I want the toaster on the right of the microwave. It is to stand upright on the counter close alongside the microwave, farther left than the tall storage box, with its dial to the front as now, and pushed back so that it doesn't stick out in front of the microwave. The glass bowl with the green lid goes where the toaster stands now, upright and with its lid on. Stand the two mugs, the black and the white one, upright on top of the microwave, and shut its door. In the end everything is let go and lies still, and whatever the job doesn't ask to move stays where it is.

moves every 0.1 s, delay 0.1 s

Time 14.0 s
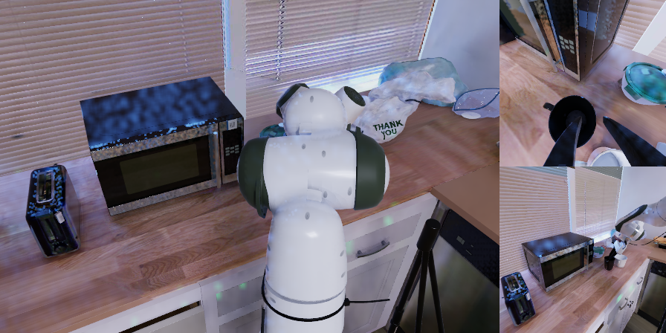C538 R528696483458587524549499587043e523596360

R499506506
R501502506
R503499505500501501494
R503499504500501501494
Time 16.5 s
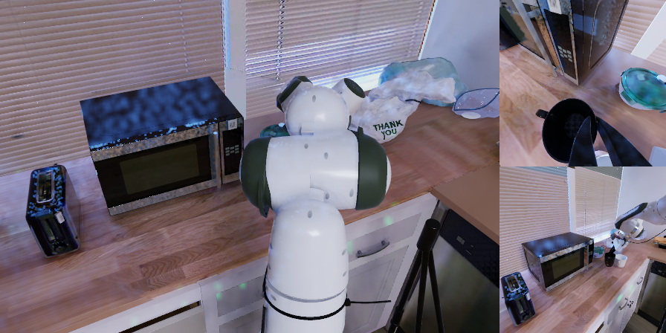C538 R527691485457587524549500587008e524597360

R499504497
R499504498
R499503500
hold
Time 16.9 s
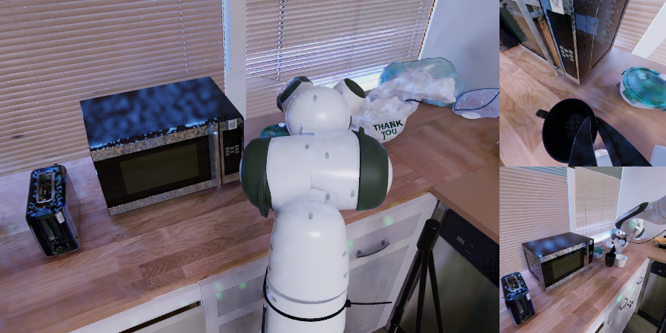C538 R527691484456587523549501587008e524596359

R499499502
R500499502
R501499502
R502499502
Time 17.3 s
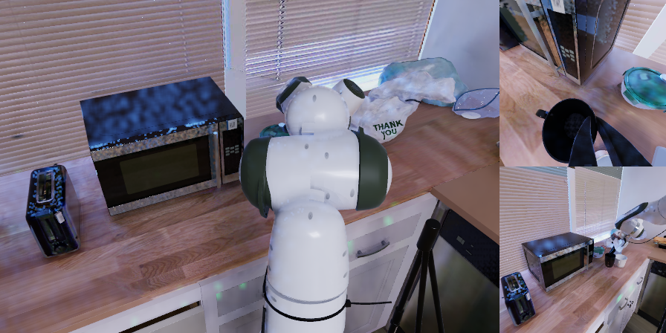C538 R526691484456587523549501587008e524596359

R502500502
R501500502
hold
R490487495500502500500
R480473489500505500500
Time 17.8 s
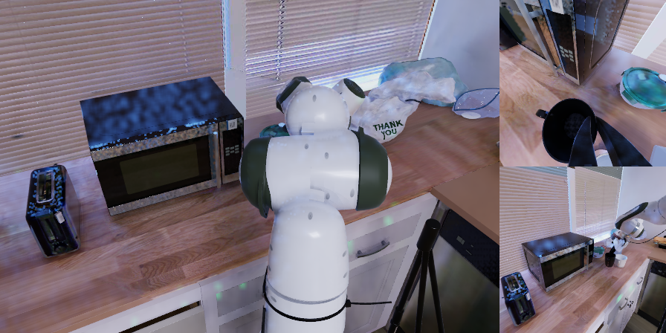C538 R527691485457587524549501587008e524596358

R468458483500508501500
R460447477500509501500
R456442473500510501500
R456441472500511501500
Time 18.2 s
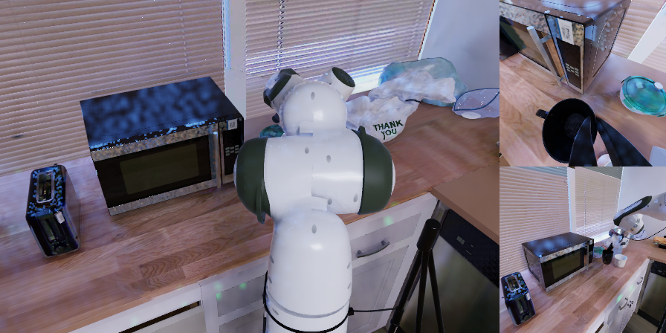C538 R518680482459587527555500583008e522591351

R457443472500511501500
R458445473500511501500
R458447475500511501500
R458448477500511501500
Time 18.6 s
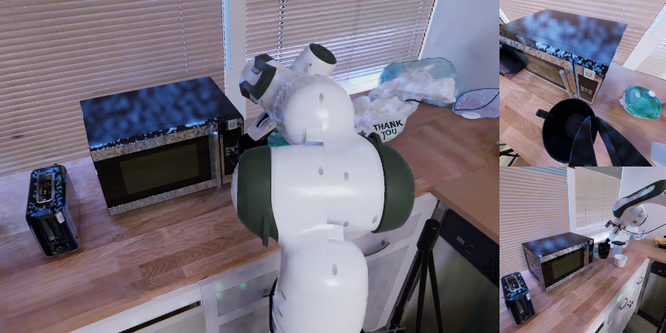C538 R505661475462587531564500577008e523585336

R458448478500511501500
R458447479500511501500
R458447480500511501500
R458446479500510501500
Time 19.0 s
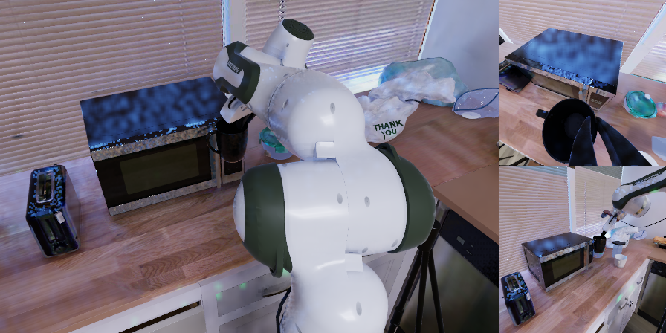C538 R492645468466587535572500570008e524582326

R458447480499510500500
R458448481499510500500
R457458492499509500500
R456470503498508500500
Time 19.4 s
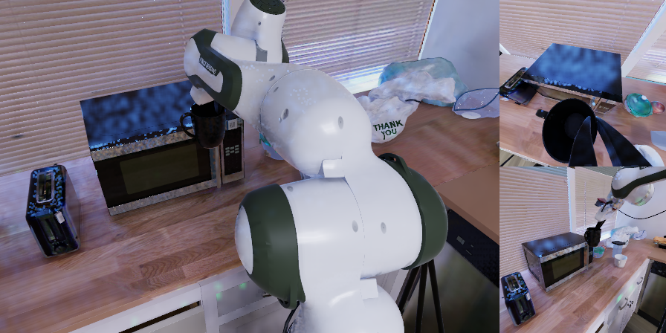C538 R479629461469586540579500562008e524581318

R464483510498506500500
R464495520498505500500
R462502528498505499500
R458505534498505499500
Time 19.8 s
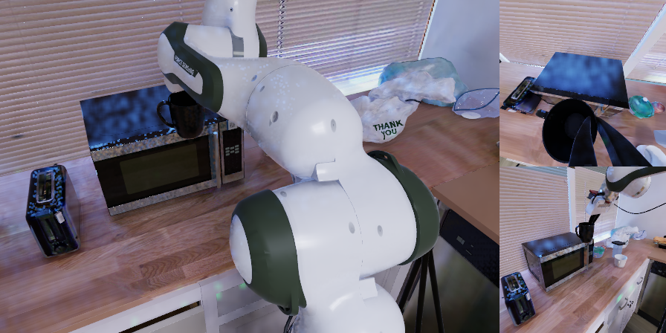C538 R468623460471586542582500557008e522581319

R453506538498505500500
R451505539499505500500
R452504540499505500500
R452503540500505500500
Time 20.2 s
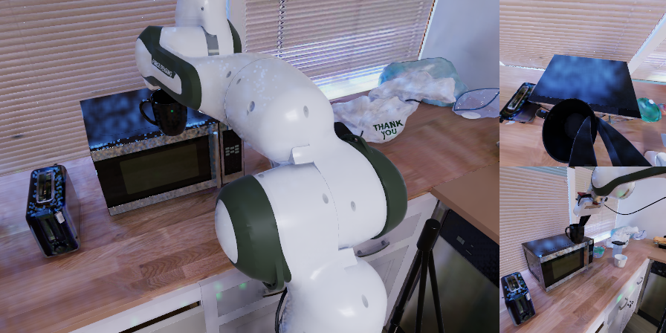C538 R456625466473587542585500553008e517583328

R452503539500505501500
R453503538500505501500
R453504538500505501500
R453504538499505500500
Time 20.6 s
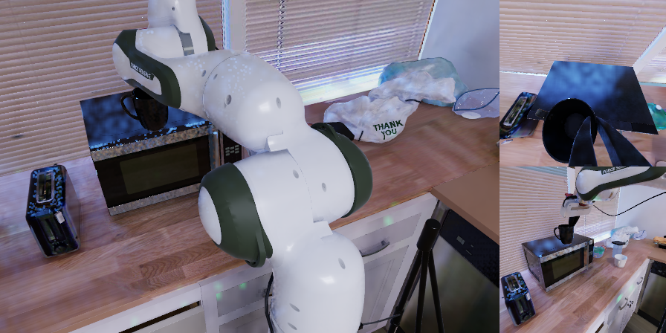C538 R443626474475587543587500550008e511586338

R454505537499505500500
R466504530498504500500
R470505528498503500500
R474504525498503500500
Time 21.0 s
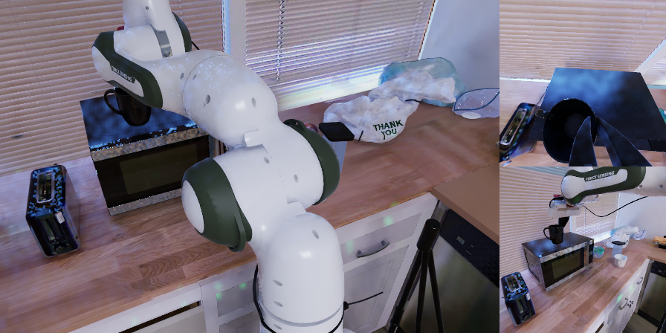C538 R431627480477586545588500547008e505591347

R476503523499503500500
R477503521499503500500
R480505519499503500500
R483505517498503500500
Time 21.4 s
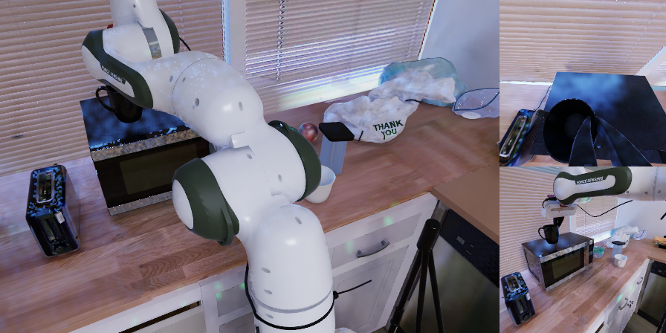C538 R425627484477586545589500545008e500595353

R488505515
R490505514
R491505514
R490505513
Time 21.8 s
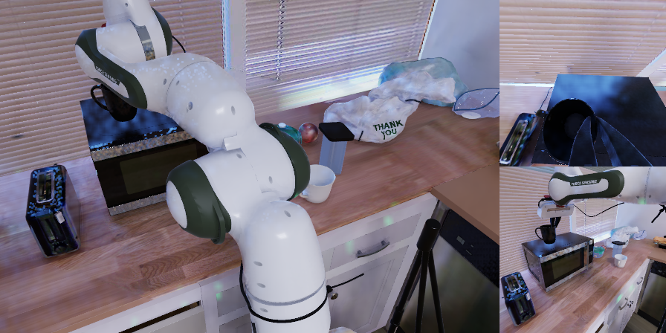C538 R421627486478587545590500544008e497599357

R490506513499502500500
R491506512
R494506511
R497506509
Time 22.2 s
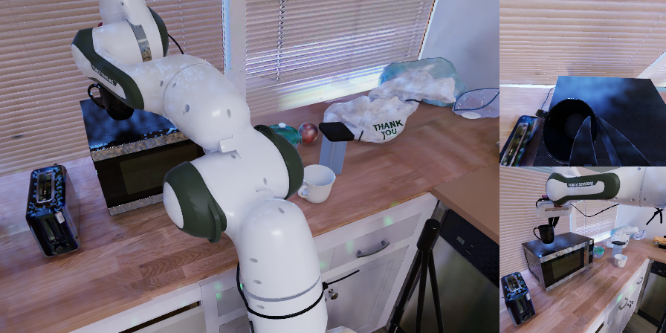C538 R419627487478586545590500544008e495601359

R499506508
R499505507
R499506507
R499504507
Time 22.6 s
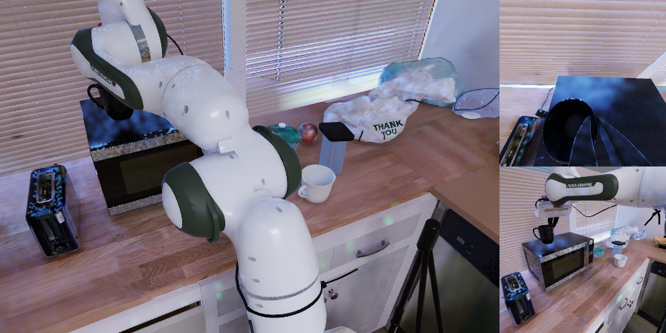C538 R418628488478587545590500543008e495602360

R498502506
R499499504
R500497502
R501497500
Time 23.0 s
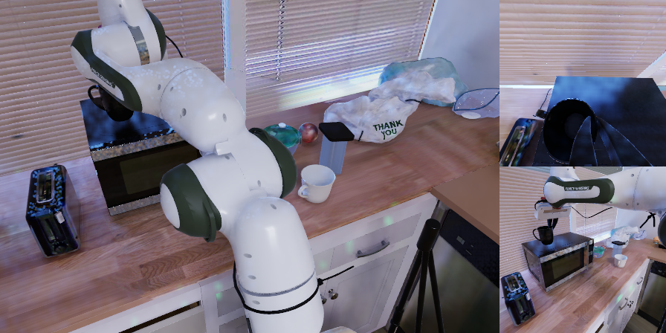C538 R418629490479587544591500542008e493604362

R502498499
R501499498
R501501498
R500501498
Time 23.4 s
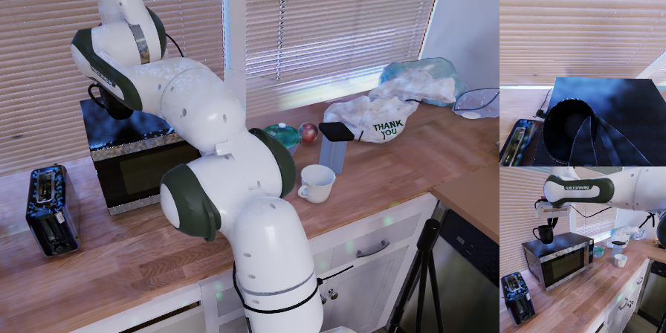C538 R418628490479587545591500542008e493604362

R500501497
R500501498
R501501498
R501501498
R501501498
R501505498500500500490
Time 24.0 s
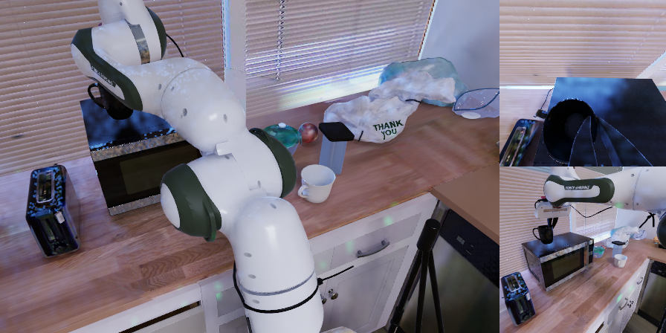C538 R418628490479587545591501542008e493604362

R501509498
R501513498
R501515499
R500514500
